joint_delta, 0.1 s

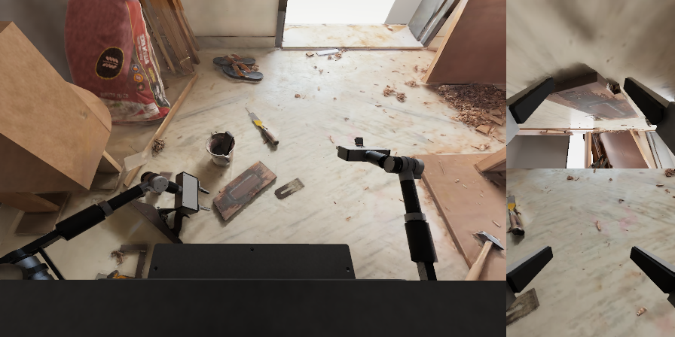R joints 108 -78 -88 -78 16 51 -6, 696 -408 201, 71 1 -70, 0 -100 -2, 82. L joints -100 -72 138 -78 -47 50 -125, 518 199 41, 8 -52 -85, 99 14 1, 73. Torso joints 38. Base. Camera 147 1 954, 51 -1 -86, 0 -100 1

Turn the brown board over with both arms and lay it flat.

R500500500500500500500499 L494473506548498481523499 B500500500
